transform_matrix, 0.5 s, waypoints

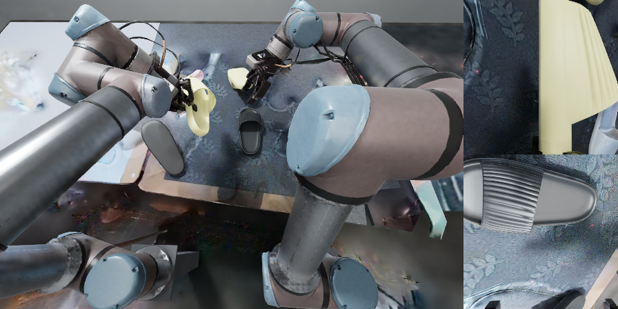R 592 -41 202, -35 51 -78, -94 -18 30, 88. L 472 140 279, 0 -54 -84, 19 -83 53, 16. Camera 78 3 764, 44 1 -90, 2 -100 0
right matrix: -0.009 -0.937 -0.349 0.592 -0.838 -0.183 0.513 -0.041 -0.545 0.298 -0.784 0.202; gripper: 0.088
left matrix: 0.981 0.192 0.004 0.472 0.164 -0.828 -0.537 0.140 -0.100 0.527 -0.844 0.279; gripper: 0.016

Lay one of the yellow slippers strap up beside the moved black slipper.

right matrix: 0.008 -0.898 -0.440 0.595 -0.542 -0.374 0.753 0.052 -0.840 0.233 -0.490 0.306
left matrix: 0.982 0.191 0.004 0.472 0.164 -0.827 -0.537 0.140 -0.099 0.528 -0.843 0.279; gripper: 0.000
